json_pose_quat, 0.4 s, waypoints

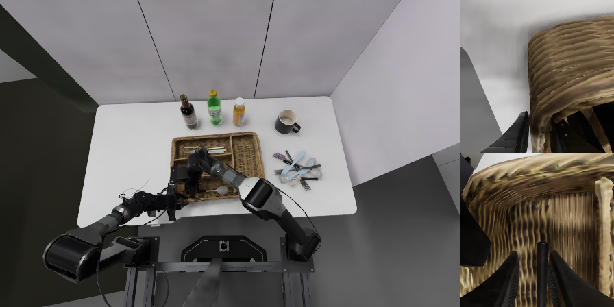R 228 124 54, -30 30 -90, 95 6 -30, 23. L 175 140 68, 15 -52 -84, 99 7 13, 17. Camera 29 -39 1012, 35 -1 -94, -2 -100 1
{"right": {"position": [0.228, 0.124, 0.054], "rotation": [0.218, -0.687, -0.693, -0.003], "gripper": 0.023}, "left": {"position": [0.175, 0.140, 0.068], "rotation": [0.246, 0.668, 0.687, -0.142], "gripper": 0.017}}

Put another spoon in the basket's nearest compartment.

{"right": {"position": [0.228, 0.114, 0.133], "rotation": [0.226, -0.686, -0.690, -0.054], "gripper": 0.024}, "left": {"position": [0.175, 0.139, 0.068], "gripper": 0.008}}
